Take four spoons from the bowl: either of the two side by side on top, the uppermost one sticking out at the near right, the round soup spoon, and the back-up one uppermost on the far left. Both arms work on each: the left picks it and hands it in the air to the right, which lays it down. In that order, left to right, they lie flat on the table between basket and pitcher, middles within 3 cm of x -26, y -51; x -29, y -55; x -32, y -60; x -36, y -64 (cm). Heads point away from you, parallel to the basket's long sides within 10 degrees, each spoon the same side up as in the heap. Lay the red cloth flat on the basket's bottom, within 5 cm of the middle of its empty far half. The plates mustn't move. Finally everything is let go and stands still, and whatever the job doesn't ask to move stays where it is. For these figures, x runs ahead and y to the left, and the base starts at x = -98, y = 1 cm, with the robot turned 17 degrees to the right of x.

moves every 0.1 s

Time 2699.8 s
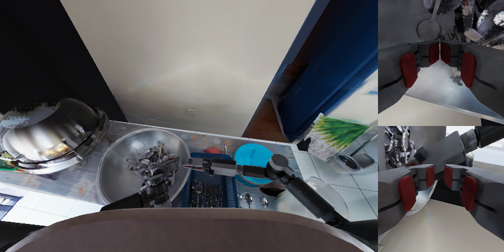C550 R492666321404519520479403491028e610622249 L469711347501582557404517478011e423620249 E500550

hold
hold
hold
hold
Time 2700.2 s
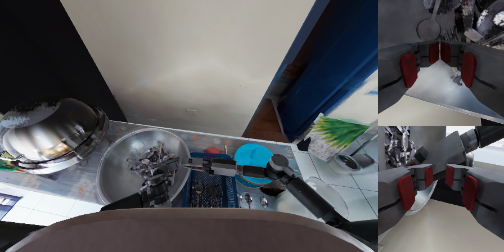C550 R492666321404519520479403491031e610622249 L469711347501582557404517478011e423620249 E500550

hold
hold
hold
R500500500500500500505
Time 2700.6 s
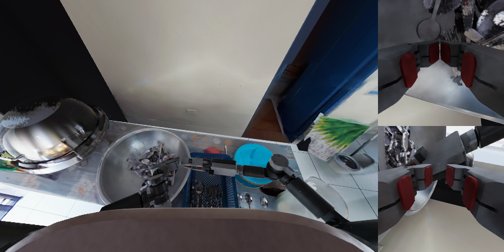C550 R492666321404519520479403491032e610622249 L469711347501582557404517478011e423620249 E500550

hold
hold
R500500500500500500506
hold
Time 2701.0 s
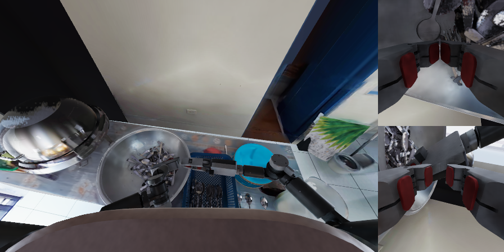C550 R492666321404519520479403491029e610622249 L469711347501582557404517478011e423620249 E500550

hold
hold
hold
hold
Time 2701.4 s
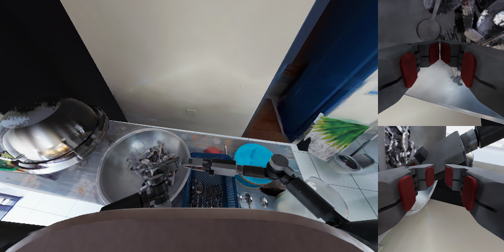C550 R492666321404519520479403491026e610622249 L469711347501582557404517478011e423620249 E500550

hold
hold
hold
hold
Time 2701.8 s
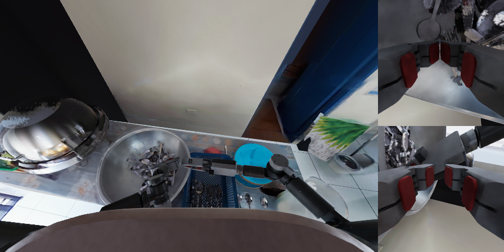C550 R492666321404519520479403491030e610622249 L469711347501582557404517478011e423621249 E500550

R500500500500500500506 L502495497498502498513
L503489494497504495513
L503492493497506495500
R500500500500500500506 L502499492497507496500
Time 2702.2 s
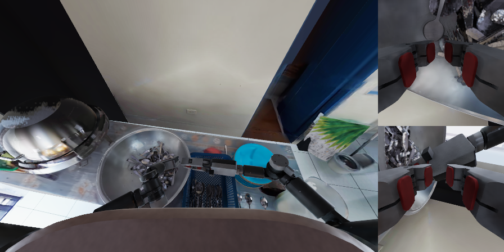C550 R492666321404519520479403491031e610622249 L471708345510584553403521485022e419622247 E500550

L502499494498506496500
L500500496499504497500
R500500500500500500507 L501501496499504498500
L502502495498505498500
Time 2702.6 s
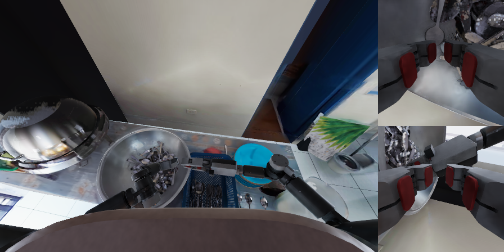C550 R492666321404519520479403491029e610622249 L471708342517585550404525491021e414624246 E500550

L501502496499505498500
L500502497499504498500
L500502496499504498500
L501501497499503498500e497501496
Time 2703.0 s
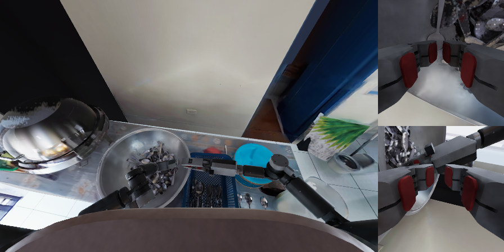C550 R492666321404519520479403491029e610622249 L472709341523585547404528497021e409624246 E500550

L501501498499502499500e500501496
L501501497499502499500
L501501498499503498500
L500501498499503499500
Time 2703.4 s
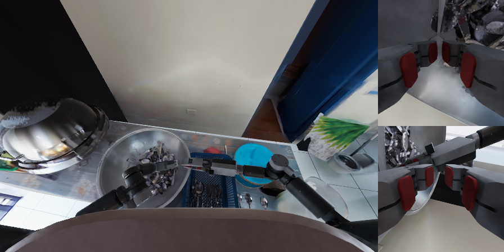C550 R492666321404519520479403491031e610622249 L472709340527585545405530500022e408624245 E500550

R500501500500500500505 L500501498500502499505
L501501498500502499500
L500501498499503499500
R500500500500500500506 L501501498
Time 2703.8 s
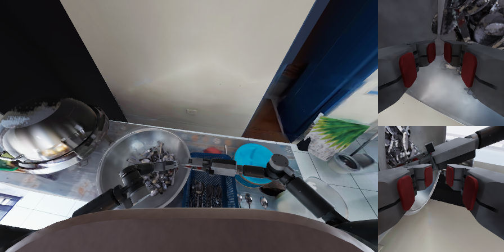C550 R492666321404519520479403491032e610622249 L473710339530585543405531504024e406625246 E500550

L500500499500502499500e498500498
L501500498500503498500
R500500500500500500505 L501501498499502498500
L500502498499502499505
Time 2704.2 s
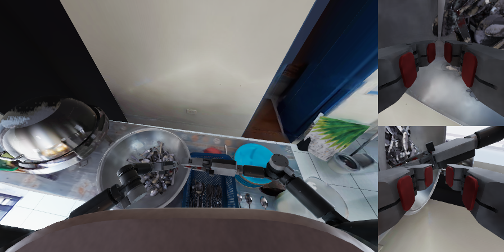C550 R492666321404519520479403491029e610622249 L473710338533585541406533507023e404625246 E500550

L500501498
hold
R500500500500500500505 L501500500500501500505
hold
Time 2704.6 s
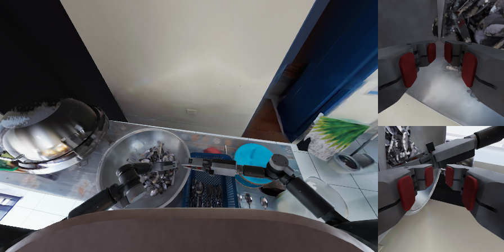C550 R492666321404519520479403491030e610622249 L473710337534585541406534508024e403625246 E500550

hold
R500500500500500500506
hold
hold
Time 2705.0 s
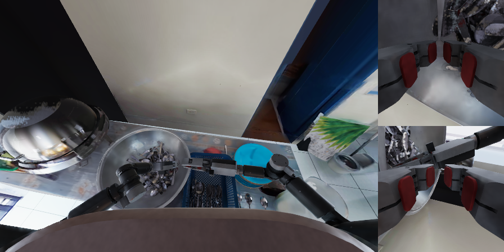C550 R492666321404519520479403491025e610622249 L473710338534585541406534508021e403625246 E500550

R500500500500500500505
L500500500500500500505
hold
hold
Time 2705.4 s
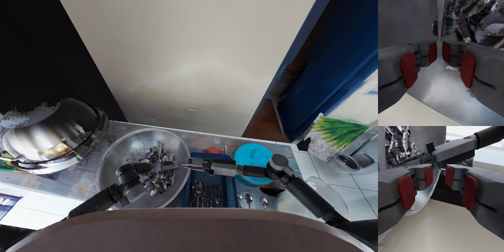C550 R492666321404519520479403491032e610622249 L473710338534585541406534508021e403625246 E500550

hold
hold
hold
R500500500500500500505
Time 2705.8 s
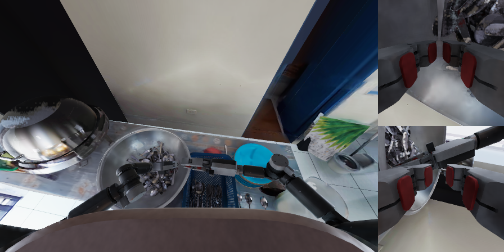C550 R492666321404519520479403491033e610622249 L473710338534585541406534508020e403625246 E500550

hold
hold
R500500500500500500506
hold
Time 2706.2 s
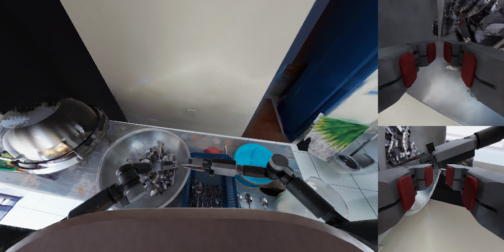C550 R492666321404519520479403491028e610622249 L473710338534585541406534508024e403625246 E500550

hold
R500500500500500500506
hold
hold
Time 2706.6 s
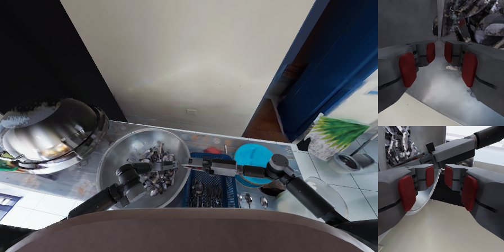C550 R492666321404519520479403491028e610622249 L473710338534585541406534508023e403625246 E500550

hold
hold
L500500500500500500505
hold
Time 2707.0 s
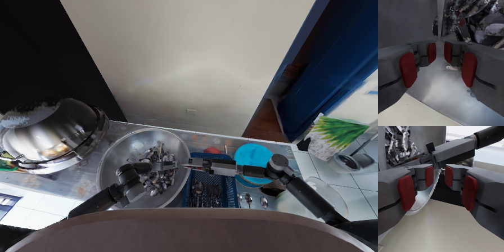C550 R492666321404519520479403491028e610622249 L473710338534585541406534508023e403625246 E500550

R500501500500500500505
hold
hold
R500500500500500500505
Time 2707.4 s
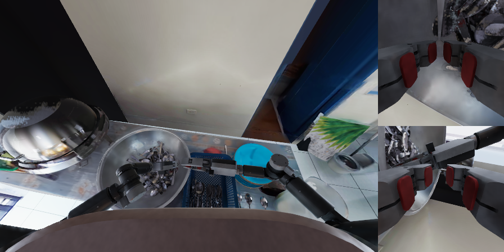C550 R492666321404519520479403491032e610622249 L473710338534585541406534508020e403625246 E500550

hold
L500500500500500500505
hold
hold
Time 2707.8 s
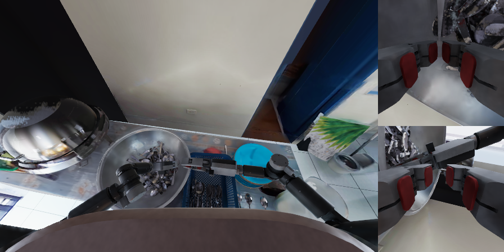C550 R492666321404519520479403491030e610622249 L473710338534585541406534508020e403625246 E500550

hold
hold
hold
hold
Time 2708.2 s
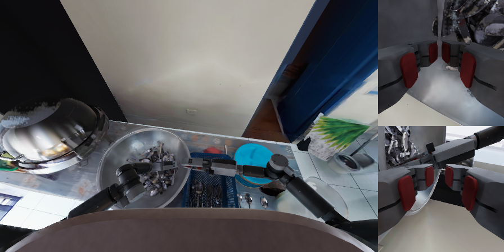C550 R492666321404519520479403491029e610622249 L473710338534585541406534508018e403625246 E500550

L500500500500500500506
R500500500500500500505
hold
hold
